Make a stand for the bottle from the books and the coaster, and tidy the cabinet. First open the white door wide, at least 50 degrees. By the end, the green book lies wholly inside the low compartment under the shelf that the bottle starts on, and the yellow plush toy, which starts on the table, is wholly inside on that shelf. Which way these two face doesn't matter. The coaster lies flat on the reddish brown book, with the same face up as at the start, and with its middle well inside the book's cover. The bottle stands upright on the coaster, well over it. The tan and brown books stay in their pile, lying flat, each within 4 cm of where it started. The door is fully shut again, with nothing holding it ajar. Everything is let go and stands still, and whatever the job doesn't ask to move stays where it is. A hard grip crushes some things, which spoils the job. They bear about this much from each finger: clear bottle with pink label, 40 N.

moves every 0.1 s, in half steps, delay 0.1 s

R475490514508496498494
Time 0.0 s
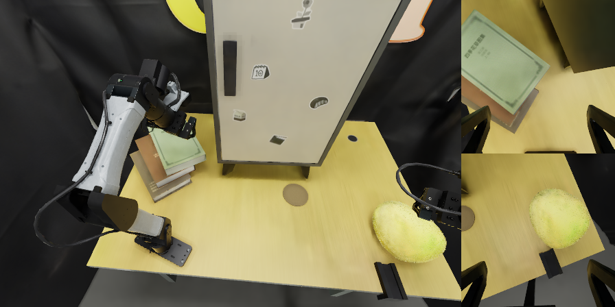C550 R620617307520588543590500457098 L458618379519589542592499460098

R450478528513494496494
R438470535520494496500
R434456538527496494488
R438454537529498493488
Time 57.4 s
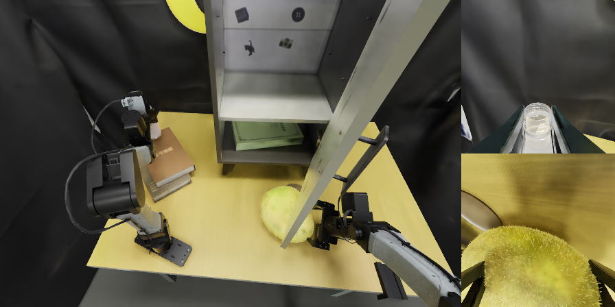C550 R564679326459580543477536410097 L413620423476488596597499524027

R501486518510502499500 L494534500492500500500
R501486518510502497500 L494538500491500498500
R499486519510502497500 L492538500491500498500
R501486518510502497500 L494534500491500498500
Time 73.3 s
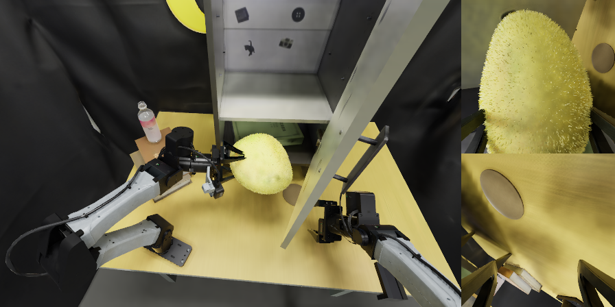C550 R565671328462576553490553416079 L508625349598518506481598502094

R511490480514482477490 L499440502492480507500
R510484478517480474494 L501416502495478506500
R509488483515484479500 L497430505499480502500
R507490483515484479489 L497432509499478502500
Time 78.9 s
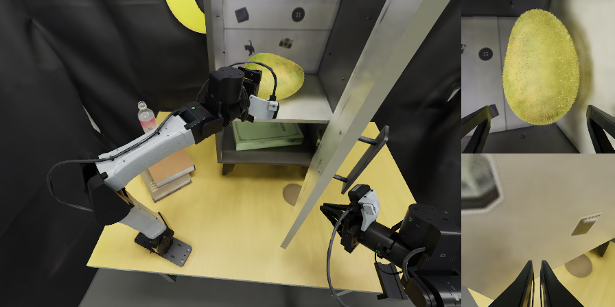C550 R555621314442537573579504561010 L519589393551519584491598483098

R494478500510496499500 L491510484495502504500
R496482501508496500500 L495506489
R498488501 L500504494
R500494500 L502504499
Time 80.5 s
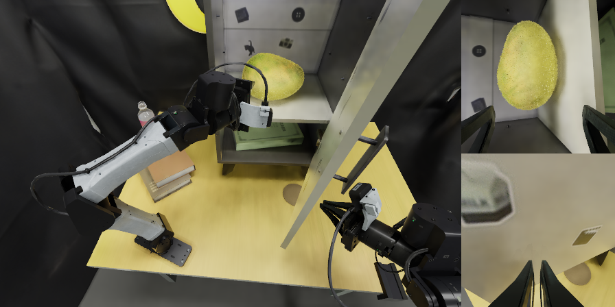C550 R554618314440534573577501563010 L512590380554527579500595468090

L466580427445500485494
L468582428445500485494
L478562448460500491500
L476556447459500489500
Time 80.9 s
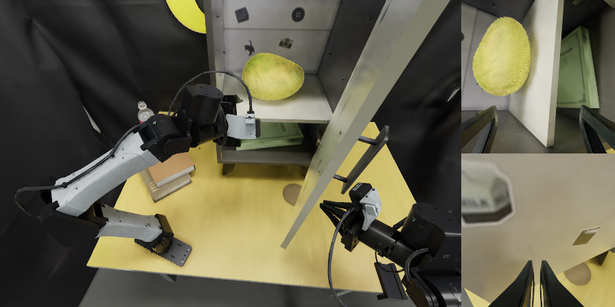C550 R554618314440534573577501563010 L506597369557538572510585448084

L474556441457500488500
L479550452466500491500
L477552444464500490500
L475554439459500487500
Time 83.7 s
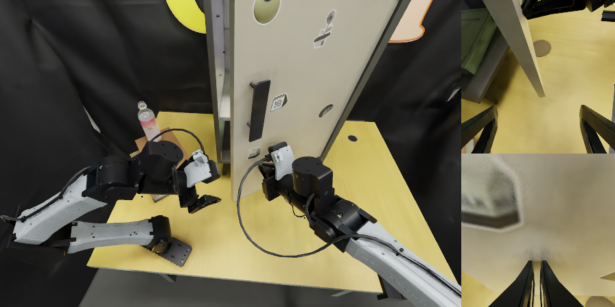C550 R519621346455539580587500549009 L488624332573561531529513405084

R479482569508516506500
R482480572508516506500
R478478586508518506500
R483490589506518505500
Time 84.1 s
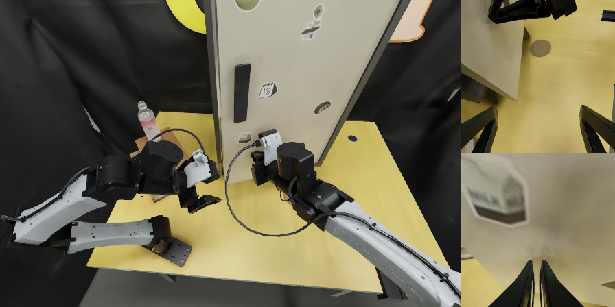C550 R514619356458537583589500545009 L488624332573561531529513405084

R489498583503518503500
R498498570503516503500
R506498561503514503500
R509502552502514501500
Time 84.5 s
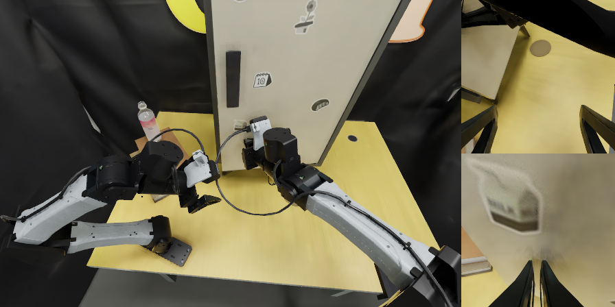C550 R510618367461535585591501541009 L488624332573561531529513405084

R507504546501512502500
R506508540500512500500
R508512535498510501500
R510512533498510499500
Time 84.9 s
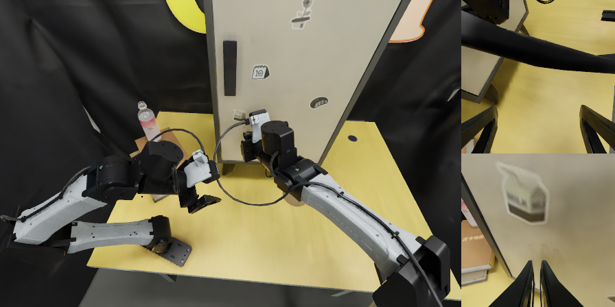C550 R510616373463534587592501539009 L488625332573561531529514405084

R510514533498510499500
R509514531498510501500
R509516531498510501500
R509516524498508499500
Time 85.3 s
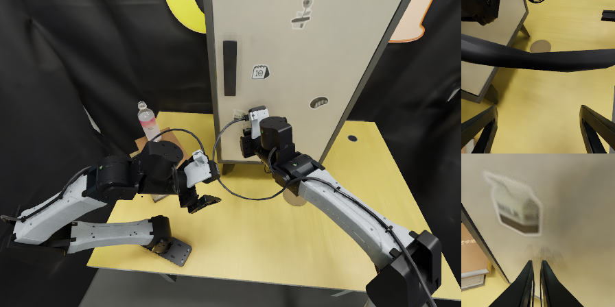C550 R510616376464534587593501537009 L488625332573561531528514405084

R510514520499508498500
R509514516499508498500
R509514516500508500500
R509514516500508500500
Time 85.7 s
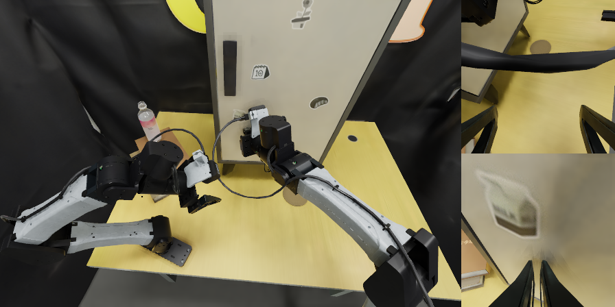C550 R510616376465534587593501537009 L488625332573561531528514405084

R509514516500508500500
R509514516500508500500
R509512516500508500500
R508512514500506500500
R510510514500506500500
R510510514500506500500
R519500488500506500500
R530492462500506500500
R536486445499506498500
R555472431500508500500
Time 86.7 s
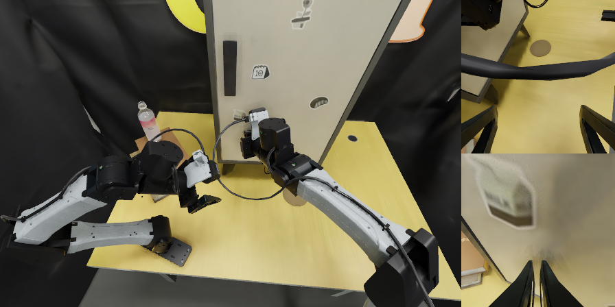C550 R511620375467537587594501535009 L488625332573561531528514405084

R566450428503510503500
R571454431501510504500
R581474444497512503500
R589496457492514502500
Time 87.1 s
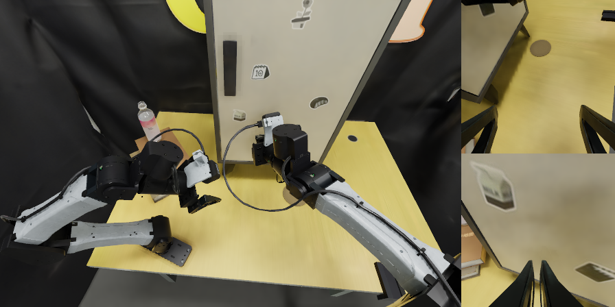C550 R520614367471535589595501530009 L488625332573561531528514405084

R595514461489516499500
R566512468491510498500
R562508465492510500500 L519516507496500507500
R568504461492510502500 L539530513493498512500
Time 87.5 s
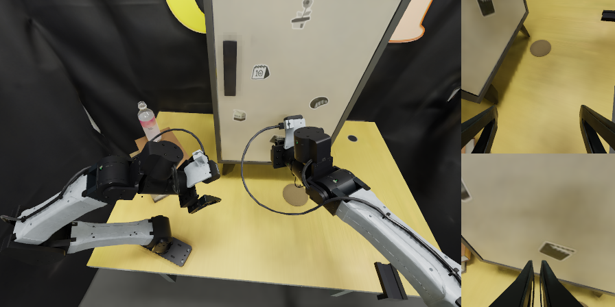C550 R533615364479539590598501522009 L488625332573561531528514405084

R585508456490514501500 L558544518489498520500
R566502462494510502500 L546536513492498515500
R561502461494508502500 L546532513491496513511
R563510460492508500500 L548530513491496511511
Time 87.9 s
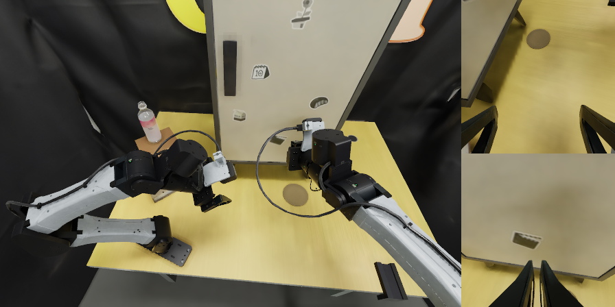C550 R545615361487541590599502513009 L496632334565571527527512404086

R577516456490512501500 L558536518489494514506
R560510463492508500500 L546526515492494509500
R555508461492506502500 L551526516493494511500
R559512459492508502500 L553522516492494509500
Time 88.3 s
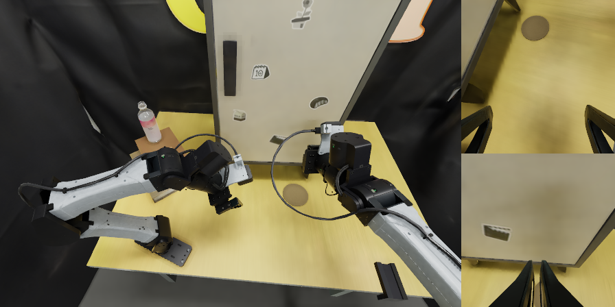C550 R557616358495544590600502505009 L504640336556579524527510404094

R574518453490510501500 L562526519493494511500
R555514461492506502500 L549516517494494508500
R551510460492506502500 L551516516494494508500
R552514459492506502500 L555516517494494508500
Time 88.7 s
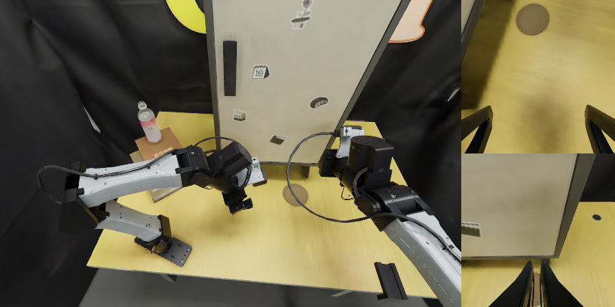C550 R569616355503546589600502496009 L511647339549585521528508404094

R568520455490508501500 L566528520491494511500
R551516460492506500500 L548524515494494508500
R547514461492504500500 L546526513493494511500
R551516460492504500500 L552524514493494511500
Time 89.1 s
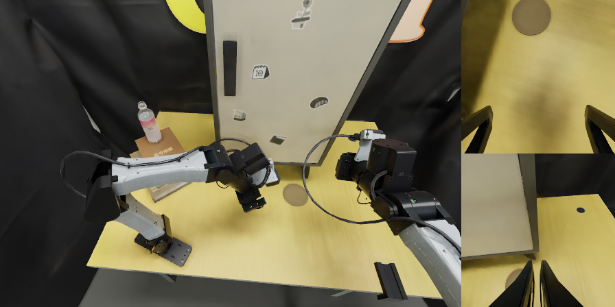C550 R581617351510548587599503487009 L519654341542589518529506404094

R563522454489506499500 L566534518491494513500
R549518460491504498500 L545532512491496513500
R540516461492502500500 L540534509491494513500
R544516460492504500500 L545532510491494513500
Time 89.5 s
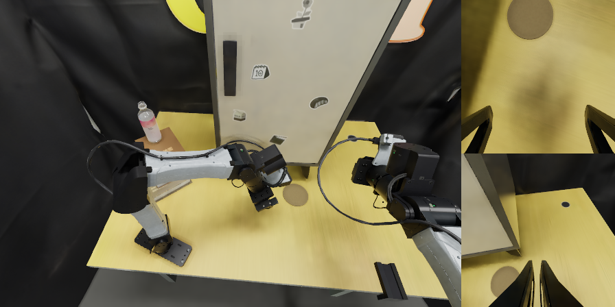C550 R592618347517551584598502479009 L528660344535592516530505405094

R560520455490506501500 L557542514490494516500
R542516460492504500500 L537538506490496516500
R539518461492502500500 L530544503489494518500
R543518462492502500500 L533542505489494518500
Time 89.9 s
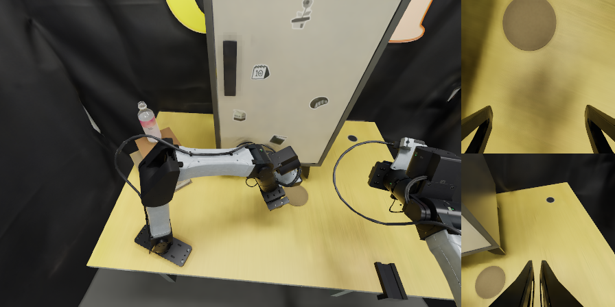C550 R603620343524554581596502471009 L536667347529595514531504405094

R558520457492506500500 L548550508487494520500
R541516463494504500500 L530546502489496518500
R505514475496494499500 L521552502487496520500
R481510485496490501500 L520548504487494520500
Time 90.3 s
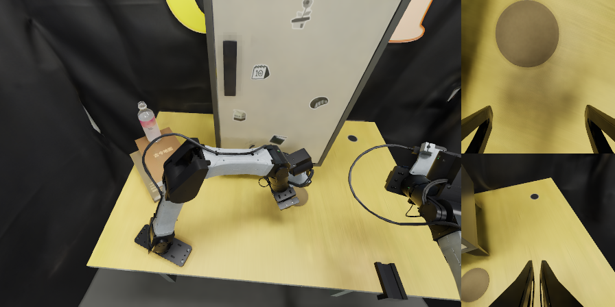C550 R614621339530556577593501463009 L545674350524596511533503406094

R477508486498488501500 L528542508489494518500
R479506485498490501500 L517546514490496516500
R480506487498490501500 L502540514492496515500
R482504489498492501500 L500532521493498512500
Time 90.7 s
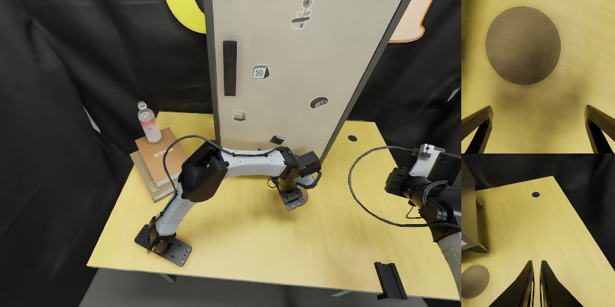C550 R614622338529556577594501465009 L551680352520598509533502406094

R488504493 L496522520495496510500
R493506498 L493520519495498510500
R496506499 L490522516495498510500
L494522514495500510500
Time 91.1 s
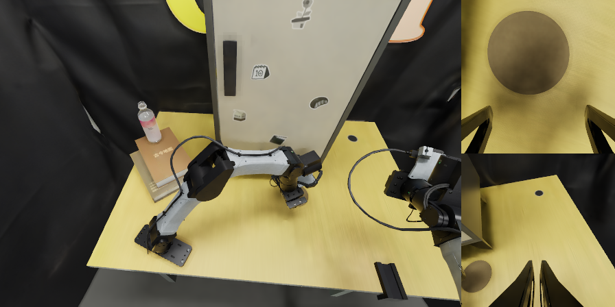C550 R612622337526557578595501467009 L553683355519598509534502406094

L494524514495500510500
L494522514494500508500
L491522513494498508500
L491520513494498508500
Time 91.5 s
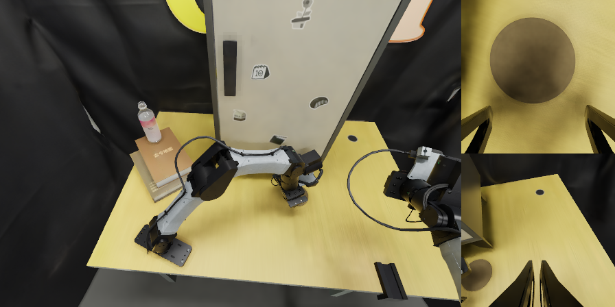C550 R612622337526557578595501468009 L555685357519598509534502406094

L493518511494498508500
L492514507494500508500
L489512503494500508500
L486512502495500510500
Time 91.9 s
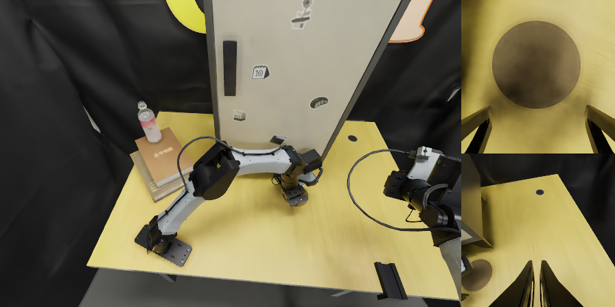C550 R612622337526557578595501468009 L555686358519598508534501406094

L486512502495498510500
L484512501495498510500
L483512499495498510500
L485508498496498507500
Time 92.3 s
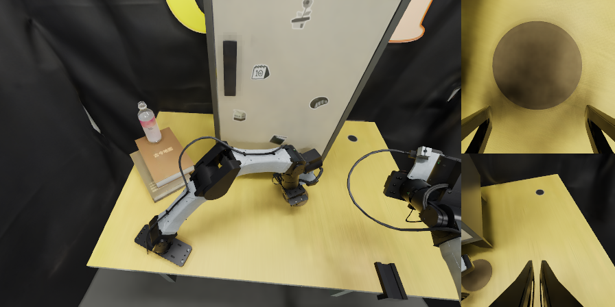C550 R612622337526557578595501468009 L555687359517598507534501406094

L493504498
hold
hold
hold
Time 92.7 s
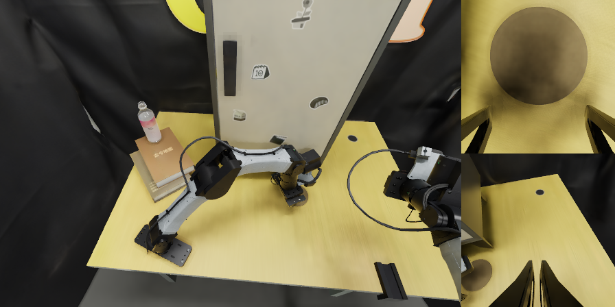C550 R612622337526557578595501468009 L553687358514599506535501406094

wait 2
L504514501
L504530501
L504538501
L502540501
L499538498
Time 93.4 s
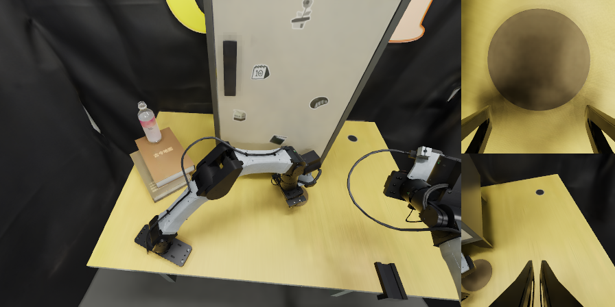C550 R612622337526557578595501468009 L554690359515599506535501406094

L500536500
L500534500
L499532498
L502530499
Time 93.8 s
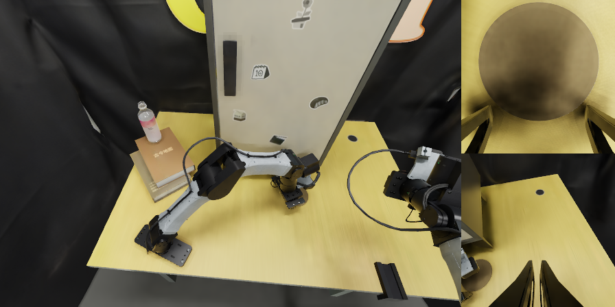C550 R612622337526557578595501468009 L555693359515599506535500406094

L500532500
L502532501
L509530503
L514530506
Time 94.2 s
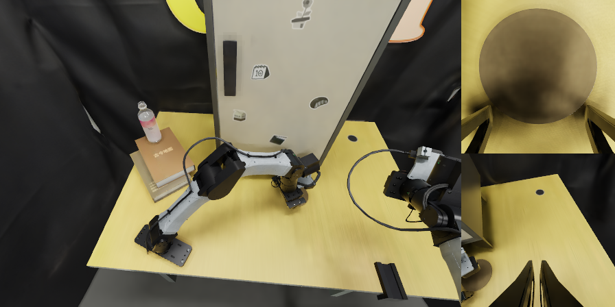C550 R612622337526557578595501468009 L556693359517598506535500406094

L514530504
L509530503
L509530503
L516530506
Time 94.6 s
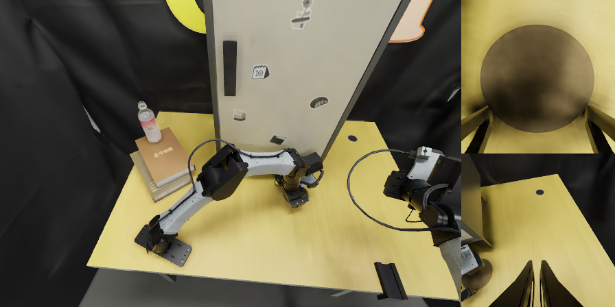C550 R612622337526557578595501468009 L558693360516599506535500406094

L523530508
L521530508
L521530506
L509530502501500498495
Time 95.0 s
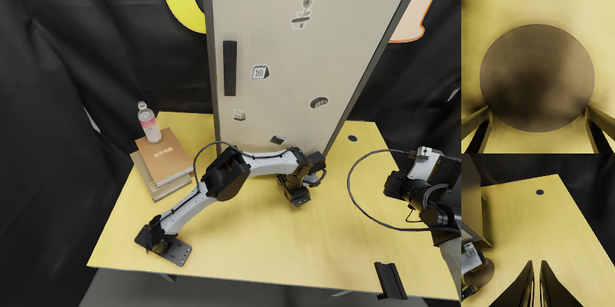C550 R612622337526557578595501468009 L560693361514599505534500406095

L507530502502500499495
L504530501502500499495
L501530498501500502506
L499530498
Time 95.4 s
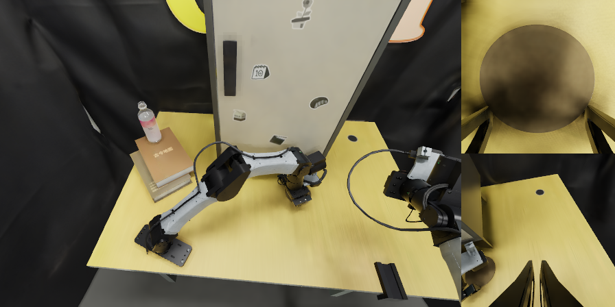C550 R612622337526557578595501468009 L561693361516599506534500406094

L497508497
L493484496
L484482482
L476478470
L465468454
L459458448
L467452445
L475426451
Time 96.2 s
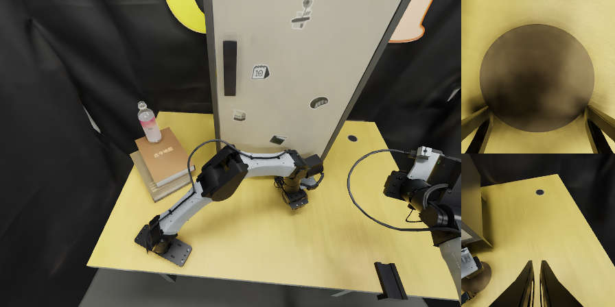C550 R612622337526557578595501468009 L556693357514599505535500406094

L476402455
L481406470503500495500
L487422483504498493500
L489448491
